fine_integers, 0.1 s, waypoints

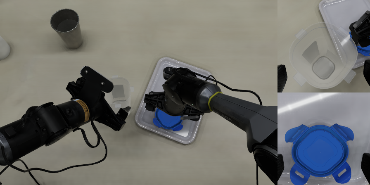R 264 -99 50, 3 -3 -100, -23 -97 2, 99. L 258 72 163, 50 -38 -78, -60 -80 1, 99. Camera 46 -7 782, 35 1 -94, 3 -100 0
26373,-9929,4982,30971,-3549,506,9898,25845,7206,16252,26337,-8721,9288,9888

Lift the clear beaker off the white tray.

26445,-10825,9305,32305,-5416,1073,9940,27908,5740,15014,26121,-8782,9712,9939
